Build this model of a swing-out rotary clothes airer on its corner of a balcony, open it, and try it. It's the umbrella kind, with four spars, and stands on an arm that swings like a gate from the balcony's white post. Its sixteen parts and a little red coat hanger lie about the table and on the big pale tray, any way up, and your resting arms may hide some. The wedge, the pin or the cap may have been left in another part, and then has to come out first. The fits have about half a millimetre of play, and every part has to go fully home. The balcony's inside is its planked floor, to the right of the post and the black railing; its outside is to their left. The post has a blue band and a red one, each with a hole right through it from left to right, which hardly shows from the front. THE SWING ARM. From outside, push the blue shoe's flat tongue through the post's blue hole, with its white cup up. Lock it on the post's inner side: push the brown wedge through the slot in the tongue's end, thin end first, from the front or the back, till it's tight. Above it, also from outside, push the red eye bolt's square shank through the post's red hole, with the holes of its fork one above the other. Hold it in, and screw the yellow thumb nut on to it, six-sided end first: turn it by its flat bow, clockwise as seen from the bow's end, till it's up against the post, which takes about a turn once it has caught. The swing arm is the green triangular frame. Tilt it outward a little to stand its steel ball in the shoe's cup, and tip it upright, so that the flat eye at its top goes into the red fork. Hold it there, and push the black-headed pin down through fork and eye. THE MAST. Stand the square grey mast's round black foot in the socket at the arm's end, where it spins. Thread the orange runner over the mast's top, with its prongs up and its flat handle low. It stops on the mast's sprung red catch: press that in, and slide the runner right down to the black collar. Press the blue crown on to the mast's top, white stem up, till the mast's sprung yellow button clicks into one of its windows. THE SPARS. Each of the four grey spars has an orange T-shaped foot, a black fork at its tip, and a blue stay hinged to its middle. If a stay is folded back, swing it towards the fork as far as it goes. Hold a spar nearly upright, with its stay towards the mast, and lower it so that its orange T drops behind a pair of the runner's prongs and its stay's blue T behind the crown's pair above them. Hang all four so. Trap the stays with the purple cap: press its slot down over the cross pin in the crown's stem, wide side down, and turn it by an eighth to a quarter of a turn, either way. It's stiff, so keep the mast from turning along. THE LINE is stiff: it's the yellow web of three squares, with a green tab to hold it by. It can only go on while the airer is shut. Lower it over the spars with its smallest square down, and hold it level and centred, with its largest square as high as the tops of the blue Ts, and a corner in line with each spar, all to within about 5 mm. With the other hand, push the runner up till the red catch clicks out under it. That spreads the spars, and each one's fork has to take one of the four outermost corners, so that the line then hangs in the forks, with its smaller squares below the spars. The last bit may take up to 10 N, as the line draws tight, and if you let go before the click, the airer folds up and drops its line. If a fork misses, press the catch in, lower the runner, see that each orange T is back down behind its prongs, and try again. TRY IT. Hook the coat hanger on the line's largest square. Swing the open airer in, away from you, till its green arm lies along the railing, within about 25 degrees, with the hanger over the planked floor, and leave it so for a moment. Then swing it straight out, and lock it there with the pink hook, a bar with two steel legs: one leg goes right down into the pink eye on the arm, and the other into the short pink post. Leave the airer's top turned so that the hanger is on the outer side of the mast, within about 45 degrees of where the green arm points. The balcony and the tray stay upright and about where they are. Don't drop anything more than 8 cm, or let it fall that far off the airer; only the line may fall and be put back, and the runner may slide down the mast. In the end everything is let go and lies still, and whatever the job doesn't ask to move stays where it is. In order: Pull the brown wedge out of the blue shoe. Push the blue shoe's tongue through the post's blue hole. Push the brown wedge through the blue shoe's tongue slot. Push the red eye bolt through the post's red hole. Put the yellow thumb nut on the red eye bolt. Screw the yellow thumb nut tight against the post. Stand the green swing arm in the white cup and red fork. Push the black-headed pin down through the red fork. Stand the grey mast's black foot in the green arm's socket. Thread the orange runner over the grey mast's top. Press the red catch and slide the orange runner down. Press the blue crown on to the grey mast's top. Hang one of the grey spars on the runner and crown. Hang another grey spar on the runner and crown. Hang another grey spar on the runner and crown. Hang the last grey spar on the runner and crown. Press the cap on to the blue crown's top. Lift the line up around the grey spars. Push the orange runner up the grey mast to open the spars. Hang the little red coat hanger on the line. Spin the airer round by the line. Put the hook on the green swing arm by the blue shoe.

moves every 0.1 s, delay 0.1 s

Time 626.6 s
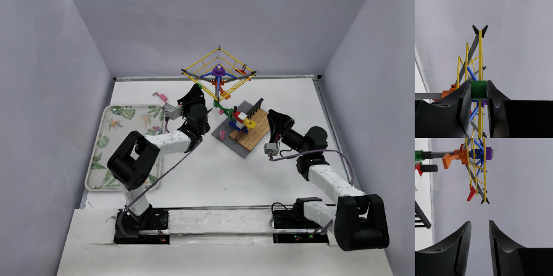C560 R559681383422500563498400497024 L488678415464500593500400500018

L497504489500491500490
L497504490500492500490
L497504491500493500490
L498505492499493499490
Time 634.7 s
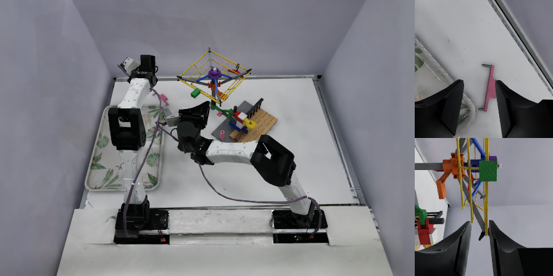C560 R501681394516500599496400500024 L426715448452565559558473577043

R499492501
R500496500
hold
hold
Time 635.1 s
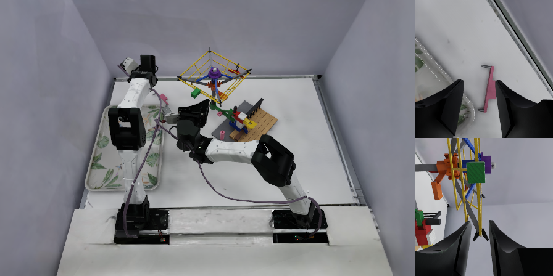C560 R501678395517499598498400499024 L425715448452565559558473577043

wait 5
R500499508500502500500
R501497514500504501500
R501497515500504501500
R503497515500503501500
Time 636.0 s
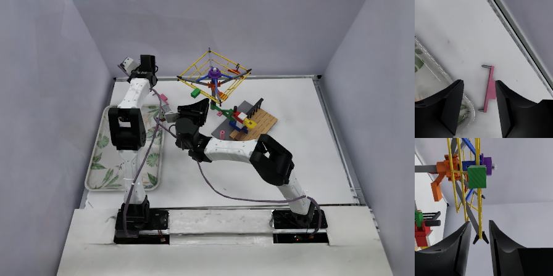C560 R500678397519499598497400500024 L425715448452565559558473577043

R503498512
R501498511500502501500
R500499508
R500500508500501502495
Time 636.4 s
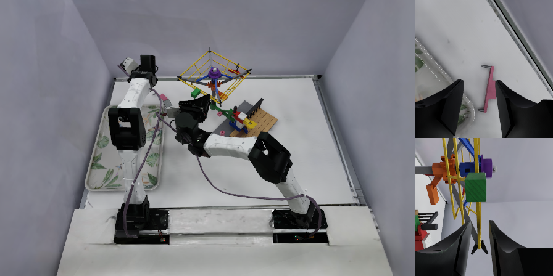C560 R502678401523499597496400500024 L425715448452565559558473577043

R501501507500500501495
R501500509
R501500509
R500500507
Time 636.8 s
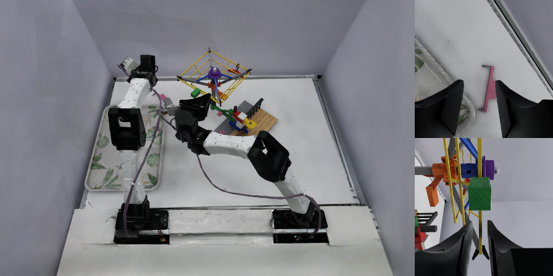C560 R503679403524500597495400501020 L425715448452565559558473577043

R498499504501498503500
R497498502501498503500
R496497501501497503500
R496497501501497503500
R496497501501497503500
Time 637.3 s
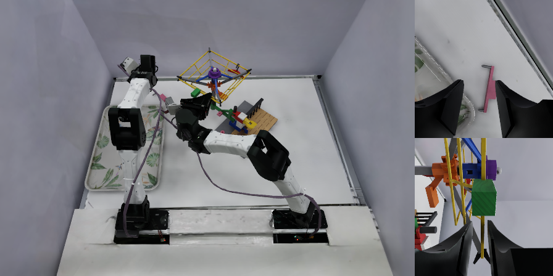C560 R503679404525500597494400502020 L425715448452565559558473577043

R497497501501498503500
R499497501
R500496500
R500496500
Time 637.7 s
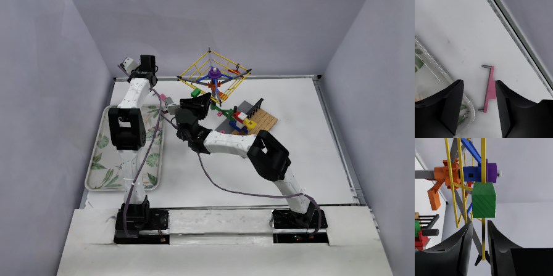C560 R502680404523500597496400501020 L425715448452565559558473577043

R500496500
R501496500
R501497500
hold
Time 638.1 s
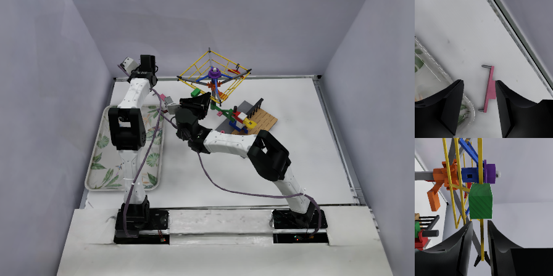C560 R502679404523500597497400501020 L425715448452565559558473577043

R501498499
R501498499
R501498499
R501498500
R501498499
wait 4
R501498500500500500494
R500498499500500500494
R500498500500500500490
R500498499500500500492
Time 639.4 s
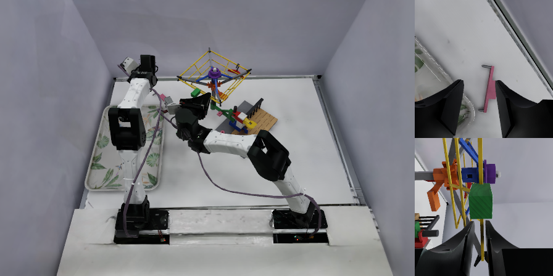C560 R502679404523500597497400501014 L425715448452565559558473577043

R501498500500500500493
R500498500500500500495
hold
hold
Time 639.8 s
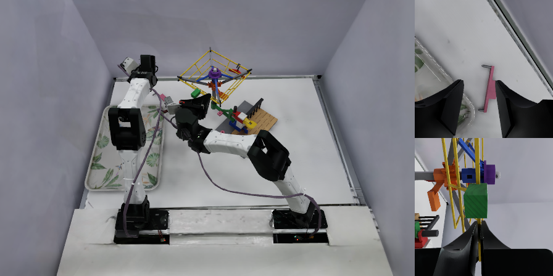C560 R502679404523500597497400501004 L425715448452565559558473577043

hold
R500499500500500500504
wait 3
R502499499500499500490
R503499499
R506495498500496501497
R509493497501493502497
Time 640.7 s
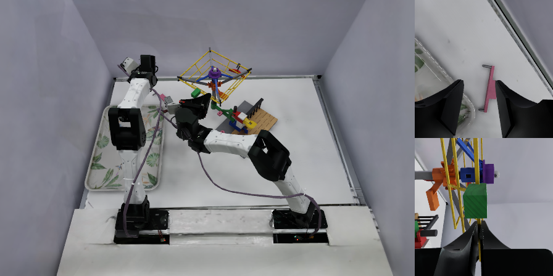C560 R502678404523500597496400501004 L425715448452565559558473577043

R512493496500490502497
R514492496501488503497
R515494498501486503497
R515495499501485502497
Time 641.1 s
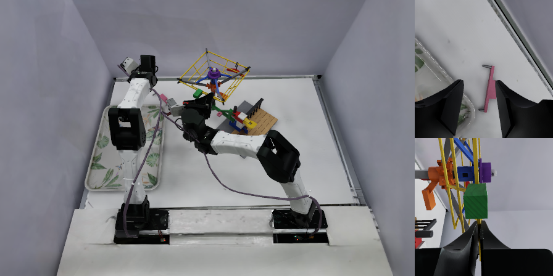C560 R505677403512502599497400502004 L425715448452565559558473577043

R515495500501485502497
R515496500501485502497
R515496500502485502497
R515497500503485501497
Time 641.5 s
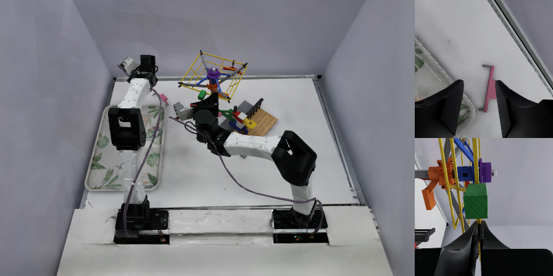C560 R509676403496504600497400504004 L425715448452565559558473577043

R515497500503485501497
R515497500504485501497
R514497501504486501497 L508506503497503502500
R513498501504486500497 L516512507494505504500
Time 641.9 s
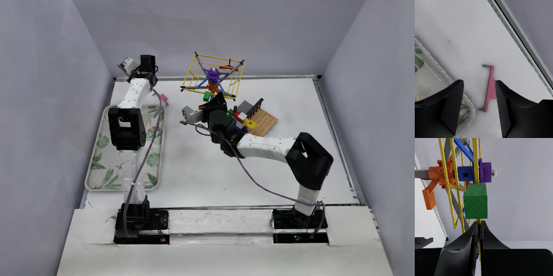C560 R513676403480504598498400504004 L426715448452565559558473577043

R511501502504488499497 L522520509491508506500
R508504502503489499497 L527528511489510508500
R505506502503493498497 L529535506487510509500
R503508502502495498497 L526532503488509509500
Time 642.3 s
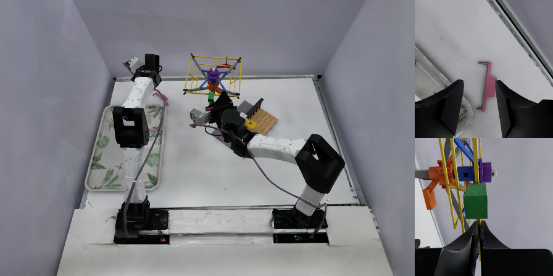C560 R516676404468504595497400503004 L430719450454567558563479575043

R502509501502496498497 L518525501490507509500
R502508500502497499497 L512518500492505508500
R502507499 L508513501494504507500
R502507499 L506512501495503507500
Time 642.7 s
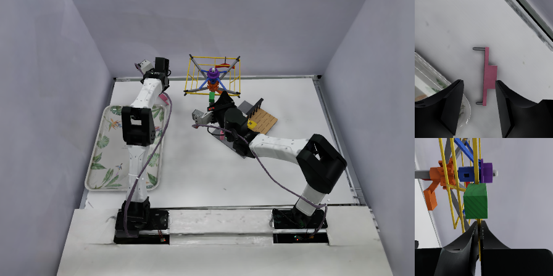C560 R516677405465504594496400503004 L437727450455570555570489571043

R502507499 L507513500495503506500
R502507499 L507513500496503506500
R502506499 L507512501496503506500
R501505500 L507512501496502506500
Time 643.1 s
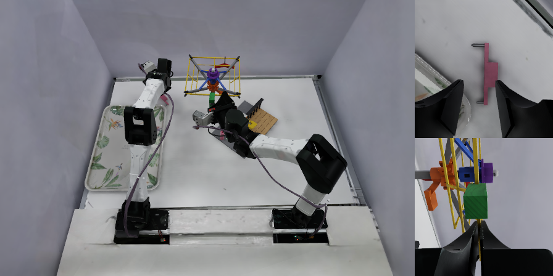C560 R517677405464503593496400502004 L438729450455571553572494569043

R500504501 L506511501497502505500
R500503501 L505510501497501504500
R500503501 L503507500498501504500
R500503501 L502506501499500504500
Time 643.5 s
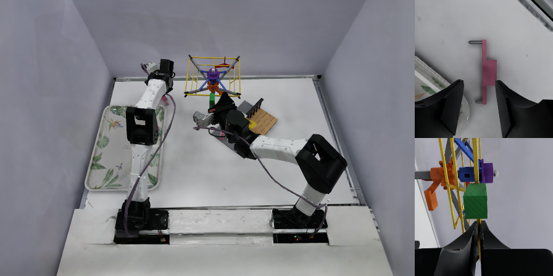C560 R517677404464502593496400501004 L439731450454572553573497568043

R500504501 L502506501499500504500
R500503501 L502506501499500503500
R500503501 L502505501
R500503501 L501503501
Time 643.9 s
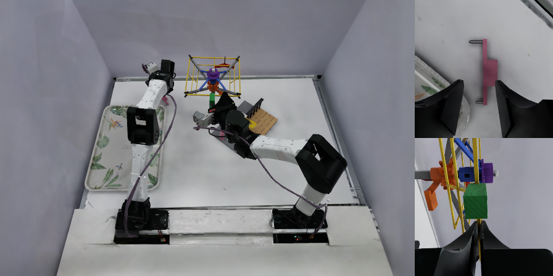C560 R517677404464502593496400501004 L440732450453571552574499568043

R500503501
R500503501 L499497501
R500502500 L499497501
R500502500
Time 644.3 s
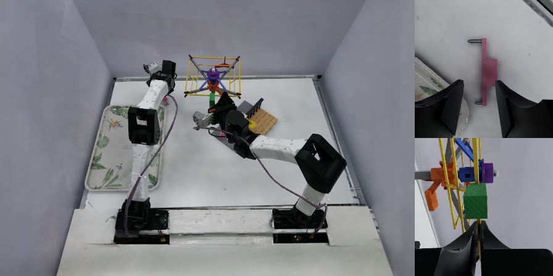C560 R517678405464502593496400501004 L440733450452571552574500568043

hold
R500502500
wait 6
L503505505501500500500
L505511511502500499500
L506517512
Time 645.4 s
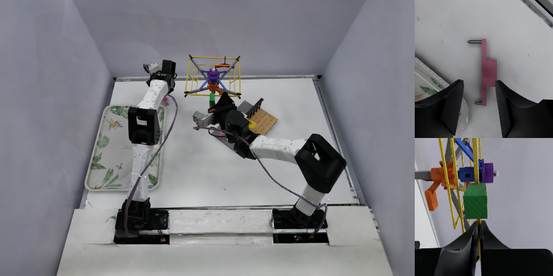C560 R517678405464502593496400501004 L440732451452571552574499568043

L506521510
L506520507
L505510507
L504505506
